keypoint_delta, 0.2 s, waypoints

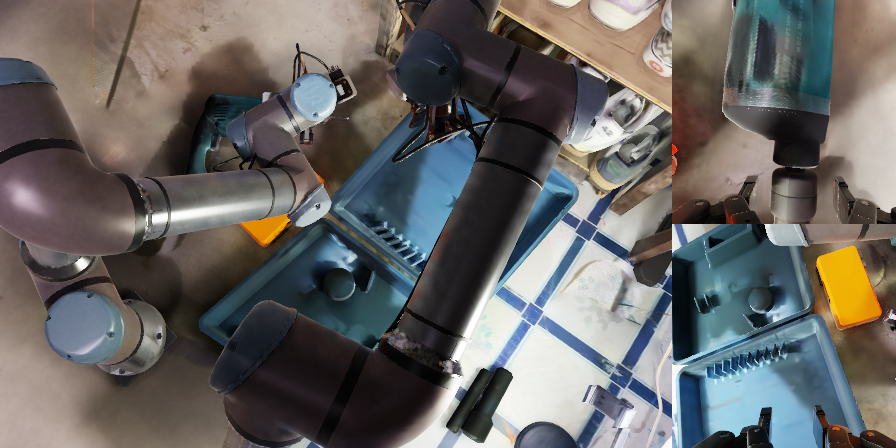R 145 806 395, -5 98 -18, -49 14 86, 37. L -66 1070 566, -10 92 38, 5 -38 92, 64. Camera 1129, 0 96 28, 100 0 0

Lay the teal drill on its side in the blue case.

R500500500498501504502499496 L497527510500502497501499505
